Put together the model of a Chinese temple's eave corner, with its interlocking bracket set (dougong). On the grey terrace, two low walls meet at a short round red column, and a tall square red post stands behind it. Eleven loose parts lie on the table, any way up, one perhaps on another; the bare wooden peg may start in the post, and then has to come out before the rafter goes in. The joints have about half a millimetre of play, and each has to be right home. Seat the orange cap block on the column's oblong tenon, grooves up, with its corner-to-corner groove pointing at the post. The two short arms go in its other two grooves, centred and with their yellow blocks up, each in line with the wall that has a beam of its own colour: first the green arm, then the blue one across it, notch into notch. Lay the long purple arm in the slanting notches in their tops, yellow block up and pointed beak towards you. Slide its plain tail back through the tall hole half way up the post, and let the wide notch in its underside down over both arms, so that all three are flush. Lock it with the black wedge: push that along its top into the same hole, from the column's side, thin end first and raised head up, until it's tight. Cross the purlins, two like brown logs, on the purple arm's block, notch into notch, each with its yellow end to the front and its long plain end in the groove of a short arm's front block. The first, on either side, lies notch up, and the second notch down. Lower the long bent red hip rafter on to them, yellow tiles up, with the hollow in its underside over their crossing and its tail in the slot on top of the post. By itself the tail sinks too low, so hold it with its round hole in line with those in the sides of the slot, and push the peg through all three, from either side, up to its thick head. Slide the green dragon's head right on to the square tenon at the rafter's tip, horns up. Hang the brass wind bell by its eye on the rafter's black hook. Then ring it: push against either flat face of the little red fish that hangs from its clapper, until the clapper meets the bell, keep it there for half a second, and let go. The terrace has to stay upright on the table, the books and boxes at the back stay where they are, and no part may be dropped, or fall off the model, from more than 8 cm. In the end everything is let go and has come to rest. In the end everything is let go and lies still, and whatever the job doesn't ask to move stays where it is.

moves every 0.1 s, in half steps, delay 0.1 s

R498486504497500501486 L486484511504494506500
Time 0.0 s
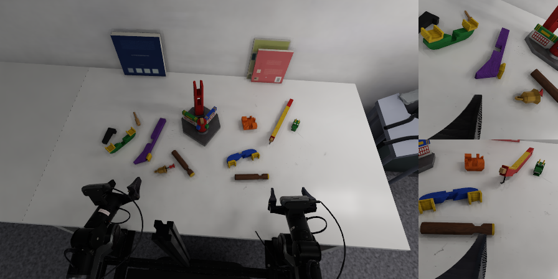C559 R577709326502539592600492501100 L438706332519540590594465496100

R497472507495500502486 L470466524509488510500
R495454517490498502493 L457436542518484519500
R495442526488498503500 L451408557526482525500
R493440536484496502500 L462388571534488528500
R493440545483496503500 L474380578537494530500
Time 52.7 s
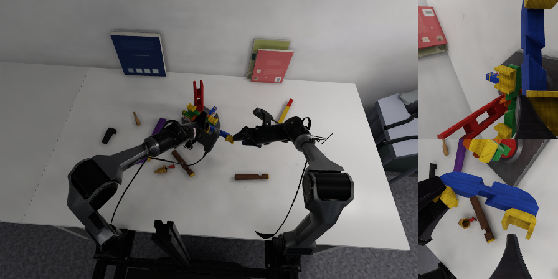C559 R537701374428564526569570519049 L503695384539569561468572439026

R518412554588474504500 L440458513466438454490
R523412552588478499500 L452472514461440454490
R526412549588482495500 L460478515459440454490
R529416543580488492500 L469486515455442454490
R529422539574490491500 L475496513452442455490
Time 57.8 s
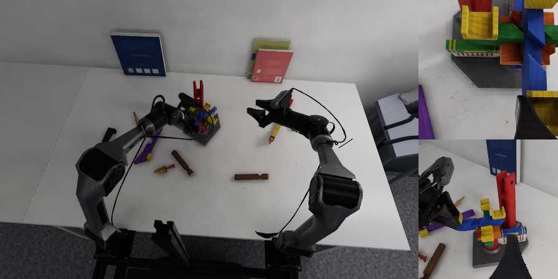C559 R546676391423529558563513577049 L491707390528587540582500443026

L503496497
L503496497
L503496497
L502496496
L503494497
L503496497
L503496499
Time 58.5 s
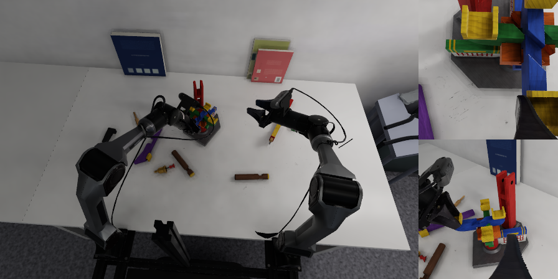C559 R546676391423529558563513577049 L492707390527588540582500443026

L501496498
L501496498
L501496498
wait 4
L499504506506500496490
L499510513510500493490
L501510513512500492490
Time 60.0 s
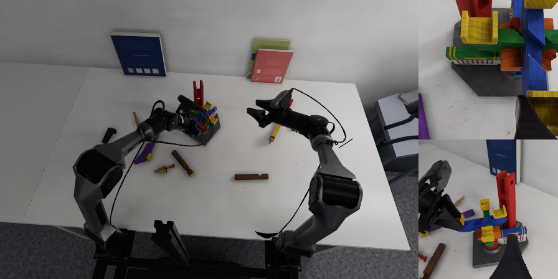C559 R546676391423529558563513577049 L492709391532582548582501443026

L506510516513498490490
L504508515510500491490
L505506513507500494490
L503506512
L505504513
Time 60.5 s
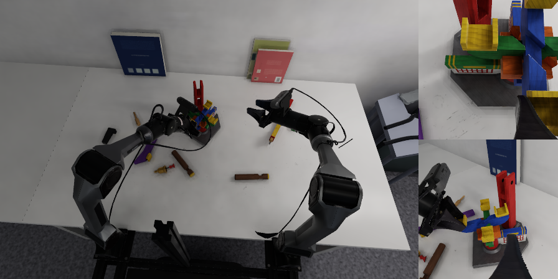C559 R546676391423529558563513577049 L493709393536578552582501443026

L505504513
L505502513498498499490
L505502513495498502490
L504502511491498505490
L502504510488498508490
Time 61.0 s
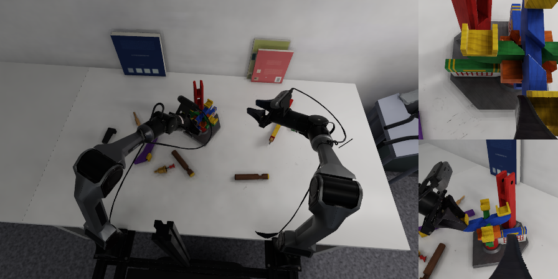C559 R546676391423529558563513577049 L494709394535579551582500443026

L503506508487498510490
L502508505487500510490
L500512504484500511490
L500516504484500511490
L499520502487498510490
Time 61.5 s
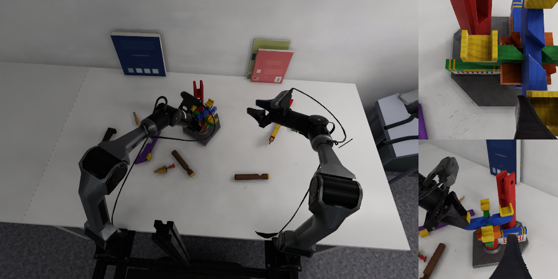C559 R546676391423529558563513577049 L495707395530584544582501442026

L496524498490498507490
L498522499494498504490
L499516502
L499514502
L499514502
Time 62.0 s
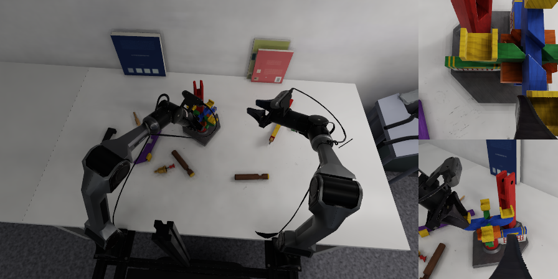C559 R546676391423529558563513577049 L495708395529586542582501443026

L499514502
L499514502
L499516502
L499516502
L499514502
L497510501
hold
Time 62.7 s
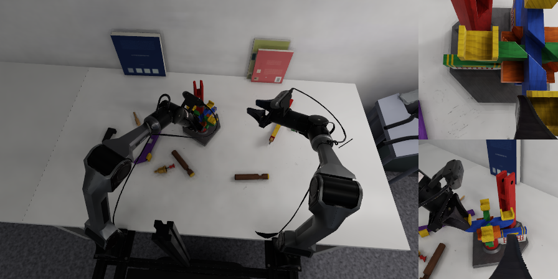C559 R546676391423529558563513577049 L495709395528587541582501443026

hold
hold
L497500501
hold
L497500501500500500521
L497500501500500500521
L497500501500500500517
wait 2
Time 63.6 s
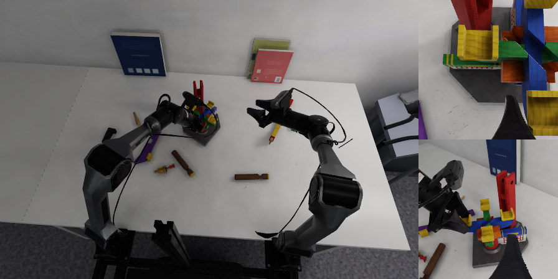C559 R546676391423529558563513577049 L495709395528587541582501443045

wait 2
L493482490
L488464482
L470454478498496499500
L455450478497494497500
L425474487490482493500
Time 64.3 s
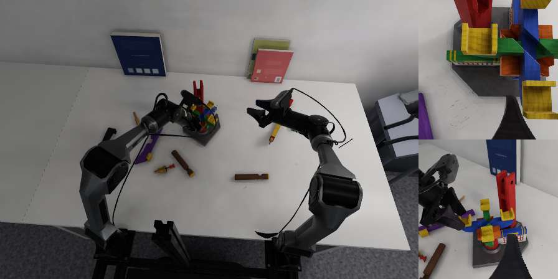C559 R546676391423529557563513577049 L492704392527587541583500444045

L402500494485474489500
L375522495481466487500
L361534493480462487500
L360542480480466491500
L365548469481472494500
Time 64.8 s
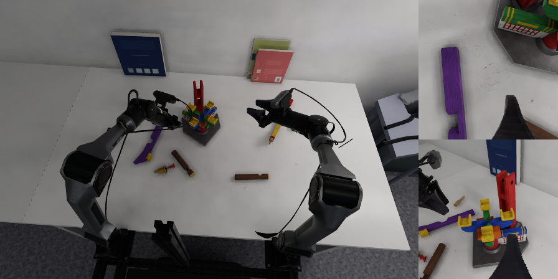C559 R546676391423529557563513577049 L466708391524591535593488466045

L387550454482486501500
L405550447482496507500
L429542449485504509500
L442538448485506509500
L458528457489506506500
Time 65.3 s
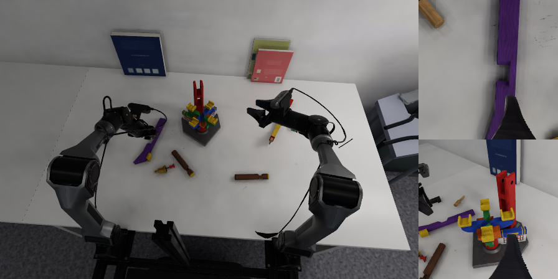C559 R546676391423529557563513577049 L447718381520595524595487473045

L468520464489504504500
L482510477495504502500
L491504485
L498500490
L499498493
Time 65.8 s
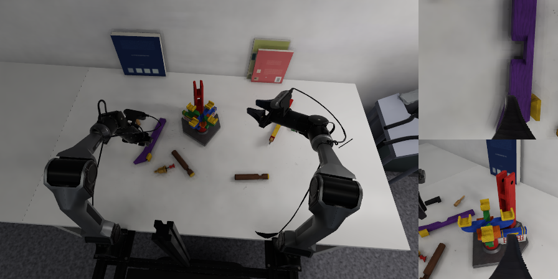C559 R546676391423529557563513577049 L443720378519596520595488471045

L499498493
L499498493
L500498496
hold
hold
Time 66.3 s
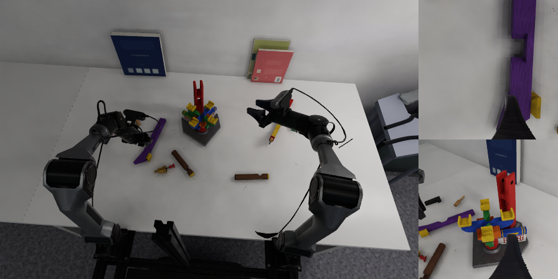C559 R546676391423529557563513577049 L443720377519596520595488471045

hold
L505524504
L509546510
L512564516
L513572521
L515564520
L514556517
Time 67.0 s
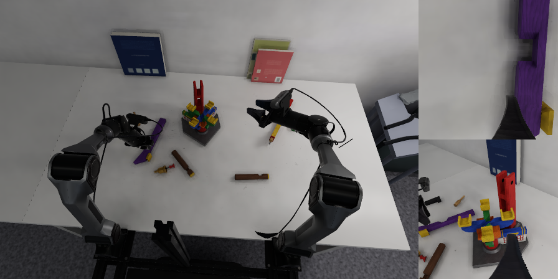C559 R546676391423529557563513577049 L444730378519596519595487472045

L512544516
L511538514
L509524510502500501494
L506516507502500501494
L504510506
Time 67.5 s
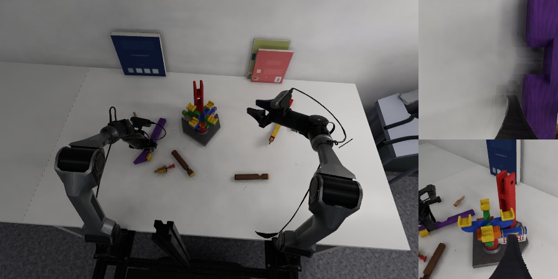C559 R546676391423529557563513577049 L445736380519596520595487472040

L505508504
L505508504
L505508504
L503508503
L501504503
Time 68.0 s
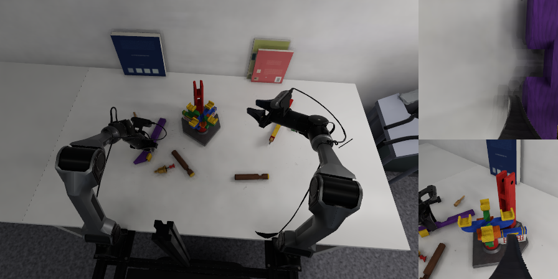C559 R546676391423529557563513577049 L445736380519596520595487472040

hold
hold
hold
L500500500500500500460
L500500500500500500460
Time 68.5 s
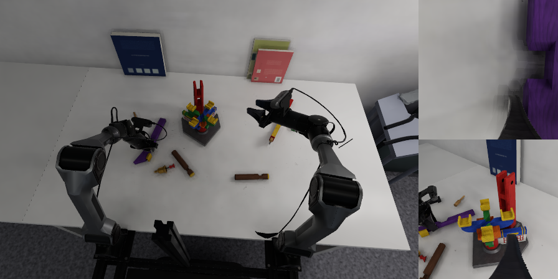C559 R546676391423529557563513577049 L445737380519596520595487472027

L500500500500500500474
L500500500500500500474
L500500500500500500474
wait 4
R483504495490508498485 L500482500
R467508490480516496485 L501462498
R453510482471532496492 L515436505502494495490
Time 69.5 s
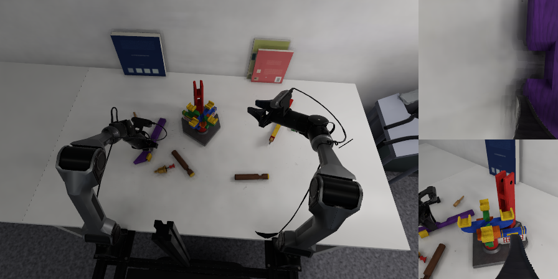C559 R545675390425531559565515574036 L445736380519596520595487472027

R448510475468542499500 L530412516507490490490
R453496468472552505500 L565398531511478474490
R463484466480558511500 L590394538514468464490
R468474464487556519500 L612390539514460454490
R472472466495554526500 L620386536513458447490
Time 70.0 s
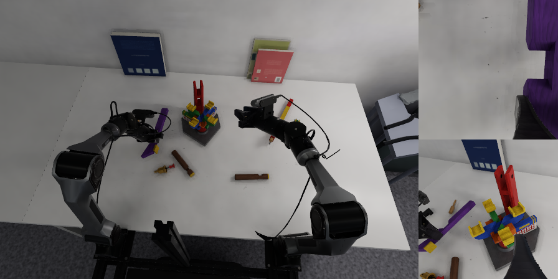C559 R532672382444540573583530548035 L458721384530592527595473486027

R466480468498546530500 L621378532510458443490
R459488469501538531500 L618372530509460440490
R444506469499528526500 L613368522505462439490
R433522468499520526500 L607368515503466440490
R429532468499514522500 L593376506499470443490
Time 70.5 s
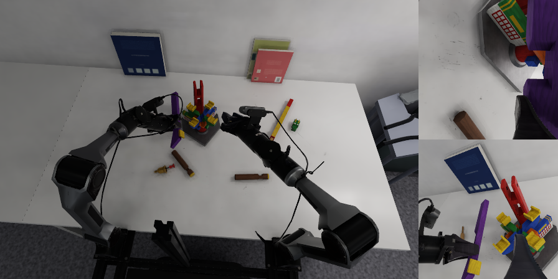C559 R521669375455531584583548527035 L482701388552576540580440511027

R426540469500508515500 L582382503499474447490
R436540472500504509500 L565396500498480455490
R446534474501502507500 L555404498499484462490
R461526480502502505500 L540418498500488470490
R470520484503502503500 L529430498502492475490
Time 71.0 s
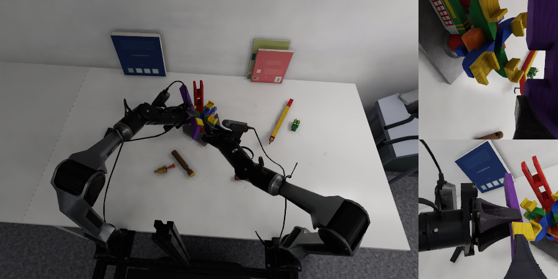C559 R507675368453527584578557525035 L496687388564562544558422525027

R486514492 L516446503505494485490
R495512498 L509456504507496490490
R500510500 L502462505507498494490
R501510503504502495500 L500464504509500495490
R501512503504502495500 L500464504509500495490
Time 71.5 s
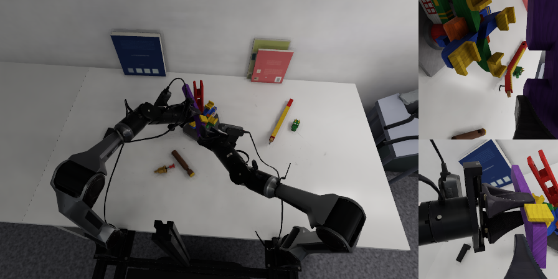C559 R505676367453526585577559525035 L498684388567560545553420527027

R501512503 L500466504508500497490
R500508500 L498472504507500499490
R500504500 L498482504
L497496501
hold
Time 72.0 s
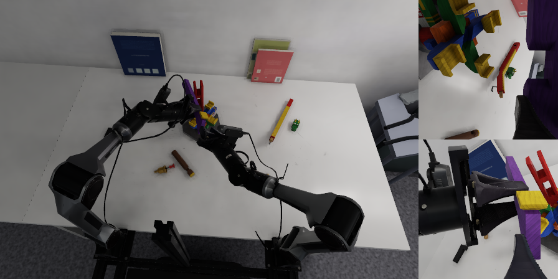C559 R505677367454525585578557525035 L499680388568556547552418524027

hold
hold
hold
R490504517
R483508534
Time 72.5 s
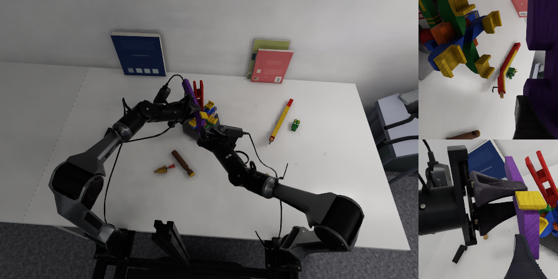C559 R505678367454526585579556525035 L499680388567557547552418524027

R475508546
R476504550
R478502545
R480502539
R484502530
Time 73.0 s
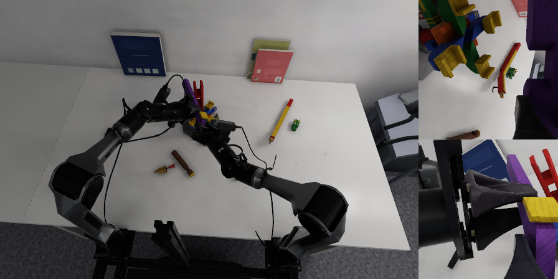C559 R500681376455526585579555526035 L499680388567557547552418524027

R487500525
R493498516499500502495
R498494510498500504495
R499492506
R500492504
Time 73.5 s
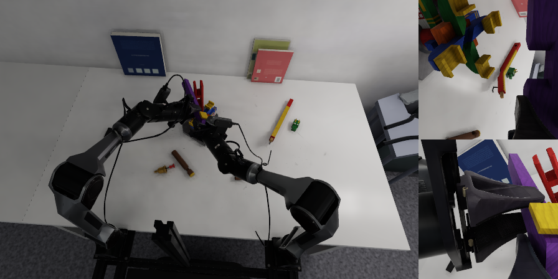C559 R499682378455526585580555526031 L499680388567557547552418524027

R500492504
R500492504
R498494504499500502494
R499496502499500502494
hold
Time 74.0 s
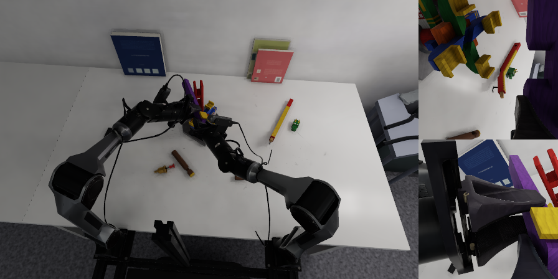C559 R498681379454526585579556526026 L499680388567557547552418524027

hold
hold
hold
R500500500500500500475
R500500500500500500475
R500498500502500501486
